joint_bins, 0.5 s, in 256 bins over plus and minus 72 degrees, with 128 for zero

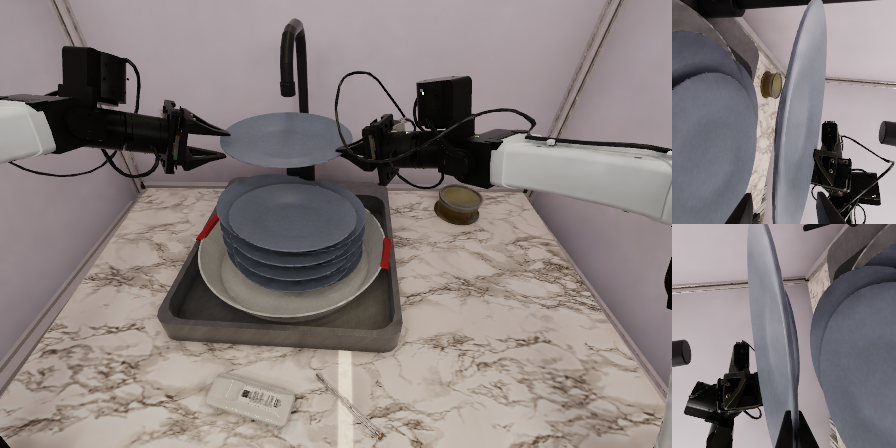R joints 33 114 97 -1 -27 83, 456 -15 284, 47 84 -27, -15 -23 -96, 3. L joints -11 101 89 -20 45 -68, 454 199 294, 47 -81 -36, 20 -30 93, 38. Camera -79 1 563, 77 -1 -64, 0 -100 2

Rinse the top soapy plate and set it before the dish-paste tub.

128 128 128 128 128 128 0 128 128 128 128 128 128 104
